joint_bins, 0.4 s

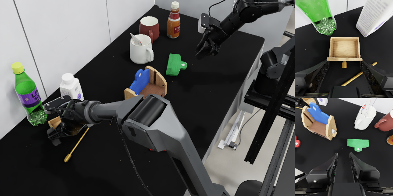R joints 24 59 -38 -6 38 6, 244 -202 142, 54 22 -81, 38 -92 0, 32. L joints -5 120 -84 -20 29 36, 507 235 16, 46 -21 -86, -41 -91 0, 88. Camera -2 635 787, 33 -61 -72, -88 -48 0

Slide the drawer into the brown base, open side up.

128 128 128 128 128 128 82 127 117 120 139 146 115 119
